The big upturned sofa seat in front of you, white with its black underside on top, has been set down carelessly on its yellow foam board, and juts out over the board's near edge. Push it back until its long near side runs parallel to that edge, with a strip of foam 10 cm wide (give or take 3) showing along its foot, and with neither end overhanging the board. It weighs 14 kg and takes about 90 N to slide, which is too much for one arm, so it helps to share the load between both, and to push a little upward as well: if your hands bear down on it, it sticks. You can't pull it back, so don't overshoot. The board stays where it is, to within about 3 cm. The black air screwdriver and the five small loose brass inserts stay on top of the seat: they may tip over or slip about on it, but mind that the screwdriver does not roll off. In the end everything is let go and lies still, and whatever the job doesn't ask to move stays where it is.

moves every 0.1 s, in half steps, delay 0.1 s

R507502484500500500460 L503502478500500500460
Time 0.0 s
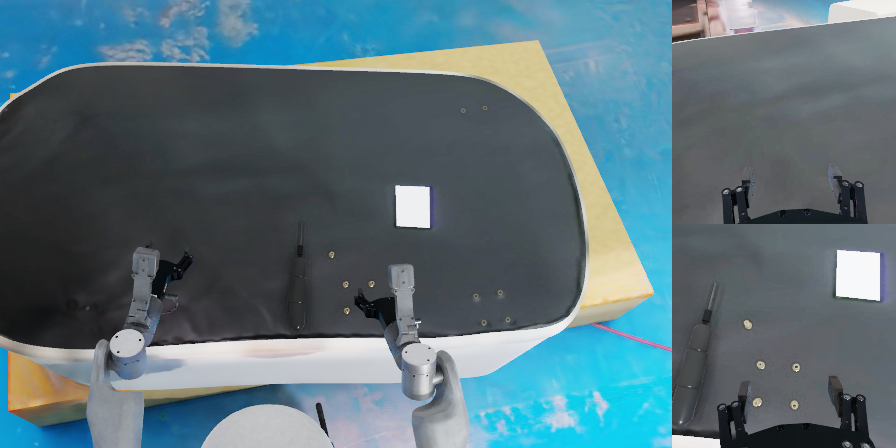C563 R547803367484559579598500520072e579794243 L436804387509529595599501490071e429797245

R514504467500500500460 L505502458500500500460
R526514442502502500460 L507508423500500500460
R533522426504504500460 L508512401502500500460
R540548409504504500469e540434369 L510526381500502500472
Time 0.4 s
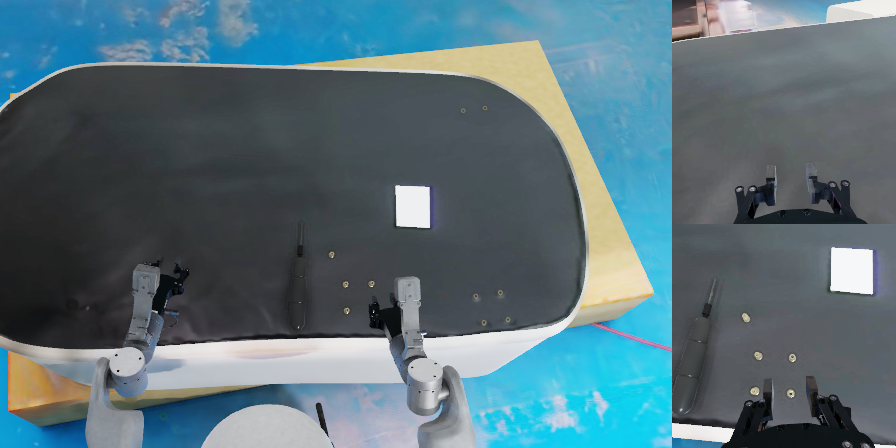C563 R551804359485556581598500518016e582788230 L439804374510527596599501489013e430796232

R542562403506506500484e535416363 L512534371500502500488
R538588405506506498500 L511546367502504500500
R533598416506506498500 L511558369502504498500
R526614432506508500500 L510578379500504498500
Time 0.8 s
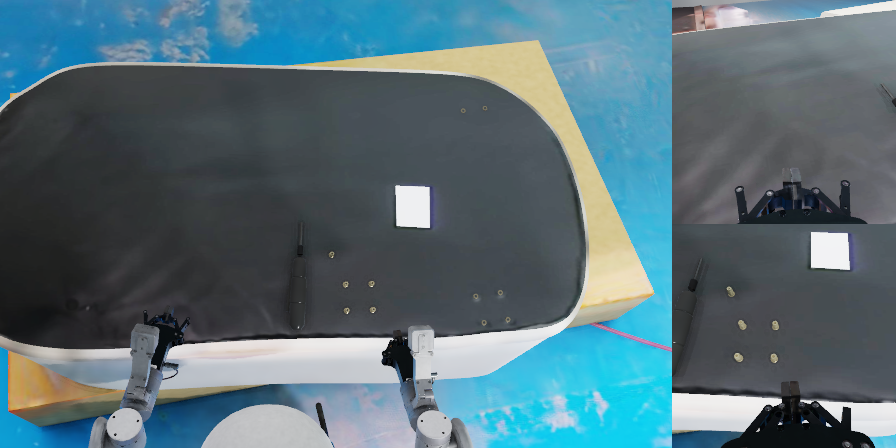C563 R559816343489548587599498514000e585777210 L441811349512523596599501487000e431788209

R521618447510510501500 L511590389500504500500
R513622461512510503500 L510612409500506500500
R510622473514512503500 L511624425502506498500
R505616492516512503500 L507632451502506498500
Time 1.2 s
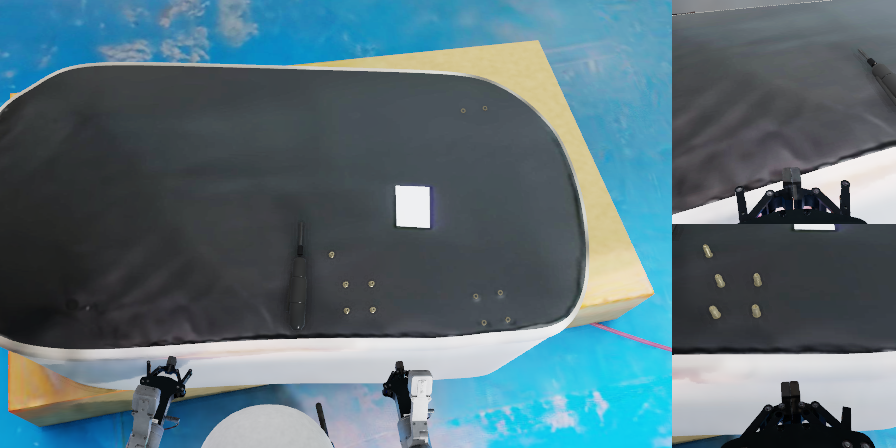C563 R562835336494539592600498508000e580775205 L443828332516521597599501484000e432781198

R504614502518514503500 L506636472502506498500
R501612512522514501500 L504634498506506498500
R497612518522514501500 L505634512506508498500
R496596526520512503500 L502616524506506498500
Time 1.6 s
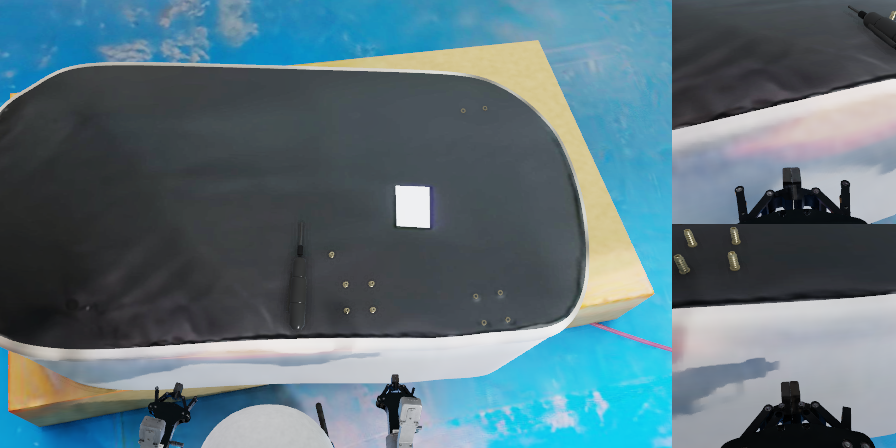C563 R564861336503523597600498497000e569787217 L444858327521516596598500478000e433789211

R494582530518512503500 L500598528506506498500
R494560526514508501500 L502572526504504498500
R492542525512506501500 L500552524502502500500
R495520516506502502500 L503526514
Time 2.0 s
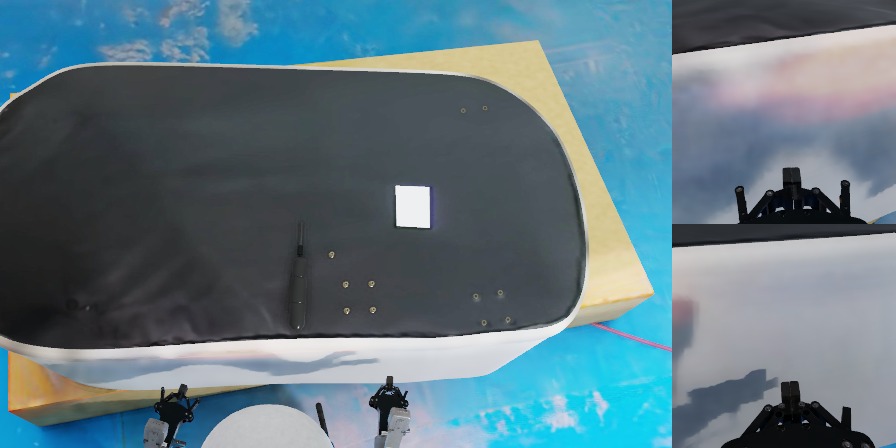C563 R564874339510512599600499490000e561796233 L443874331524513596597500476000e434797230

R495506512e504504524 L503508510
hold
hold
hold
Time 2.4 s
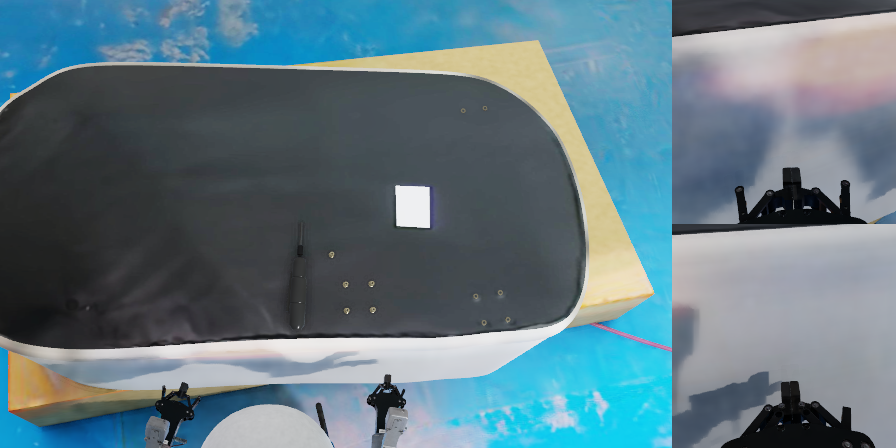C563 R563875340509512599600500491000e560797238 L443875332524513596597500476000e434798235

hold
hold
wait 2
R499498518 L499498518
R500496536 L500496536
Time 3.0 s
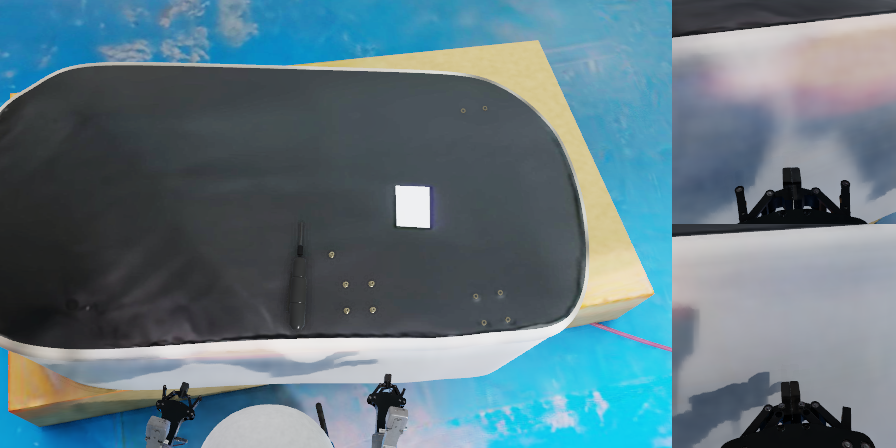C563 R563875341509512599600500490000e561797239 L443875333524513596597500475000e434798236

R503492544 L503490546
R503490542 L505488544
R504484536502500500500 L504482536
R504476532504500500500 L504478530504500500500
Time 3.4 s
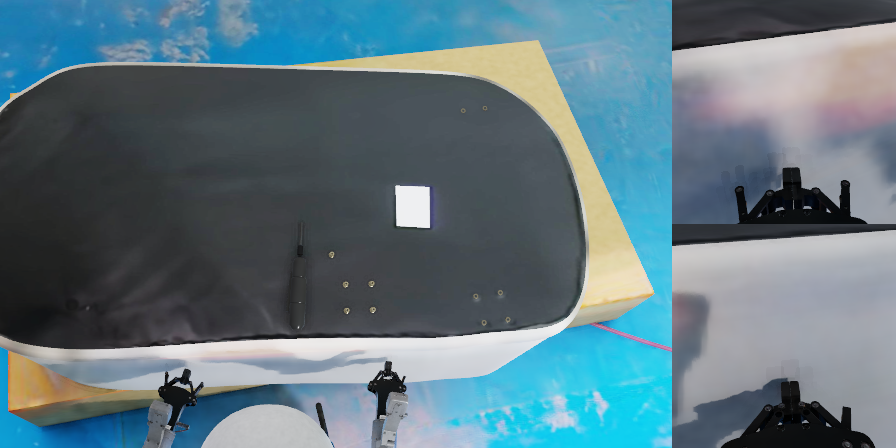C563 R563873350509511599600500490000e561798243 L444873342524513596597500475000e434798239

R506478524506500500500 L499478522506498500500
R504472524508500499500e515500511 L496472526508498499500
R500466530510500499500e517500511 L494466532510498499500
R498460534512498499500 L492460537512498499500
